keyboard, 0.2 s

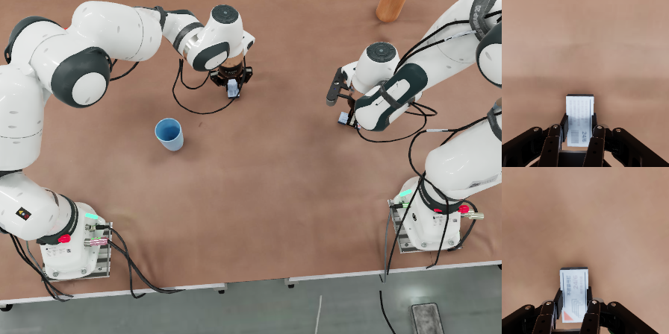R 315 1159 581, 1 100 -2, 39 1 92, 35. L -74 1161 709, 0 100 1, 99 0 11, 35. Camera 1184, -1 94 34, 100 1 0

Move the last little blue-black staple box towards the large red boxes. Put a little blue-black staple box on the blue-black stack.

R> a33 r29 w8 e5 x35 L> a36 r31 w8 x35
